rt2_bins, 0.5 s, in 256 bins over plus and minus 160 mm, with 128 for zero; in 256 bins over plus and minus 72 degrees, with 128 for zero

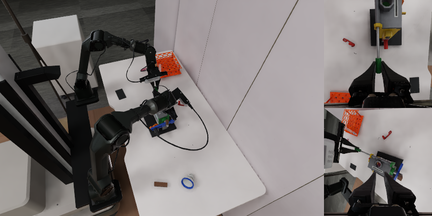R 366 -50 198, 14 52 -84, 37 -82 -44, 21. L 391 148 131, 3 -33 -94, -100 -2 -2, 14. Camera 134 -627 959, 22 58 -78, 93 -36 0

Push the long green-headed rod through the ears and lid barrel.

0 128 128 128 128 128 128 201 129 116 128 128 128 128 255
